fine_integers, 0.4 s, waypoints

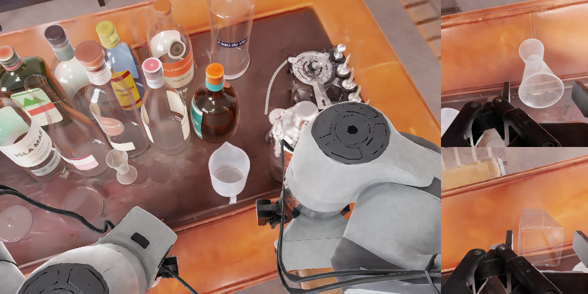R 282 -172 85, 0 0 -100, 23 97 0, 68. L 279 97 103, 22 -4 -97, 15 99 0, 70. Camera 153 -3 761, 40 -12 -91, -29 -96 0
28154,-17205,8469,3701,31175,-34,6778,27944,9746,10272,2146,29061,-277,6999

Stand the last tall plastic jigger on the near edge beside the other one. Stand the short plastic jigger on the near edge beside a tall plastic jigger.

33327,-18652,23076,8147,31265,374,6809,28876,9647,11843,2152,29053,-266,7009
